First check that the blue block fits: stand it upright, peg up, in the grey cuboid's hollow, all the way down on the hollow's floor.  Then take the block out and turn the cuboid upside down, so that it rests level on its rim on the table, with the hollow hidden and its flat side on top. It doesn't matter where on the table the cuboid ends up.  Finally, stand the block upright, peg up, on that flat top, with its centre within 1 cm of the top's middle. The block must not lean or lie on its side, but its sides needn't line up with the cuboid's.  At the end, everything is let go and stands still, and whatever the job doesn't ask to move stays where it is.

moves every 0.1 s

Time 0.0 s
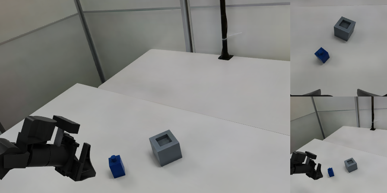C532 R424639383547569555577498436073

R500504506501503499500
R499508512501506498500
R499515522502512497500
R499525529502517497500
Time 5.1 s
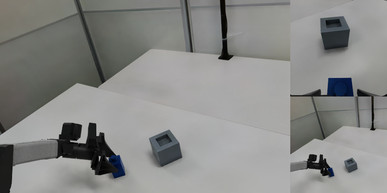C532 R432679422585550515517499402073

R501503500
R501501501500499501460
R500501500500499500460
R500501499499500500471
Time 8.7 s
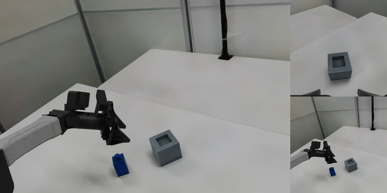C532 R450648426585548523524504403074

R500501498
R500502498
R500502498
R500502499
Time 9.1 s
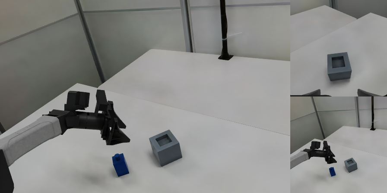C532 R450647426585548522523504403074

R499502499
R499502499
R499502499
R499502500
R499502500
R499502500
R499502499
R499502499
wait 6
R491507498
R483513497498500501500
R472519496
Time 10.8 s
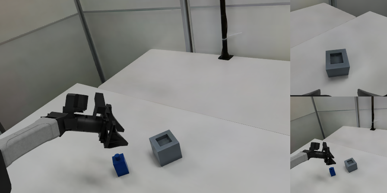C532 R447650424584549521524501403074

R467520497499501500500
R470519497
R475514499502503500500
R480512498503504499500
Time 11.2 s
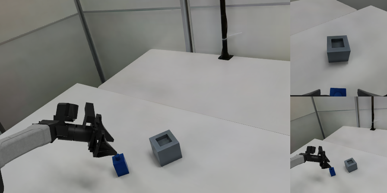C532 R435658422583551520525498403074

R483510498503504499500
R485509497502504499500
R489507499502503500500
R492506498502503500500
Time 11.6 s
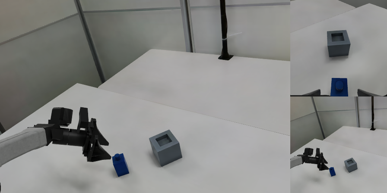C532 R430661422584551519523498403074

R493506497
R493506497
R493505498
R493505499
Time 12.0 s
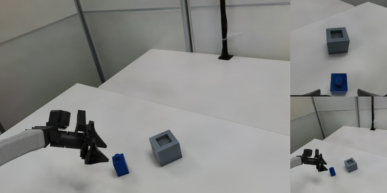C532 R427663421584551518522499402074

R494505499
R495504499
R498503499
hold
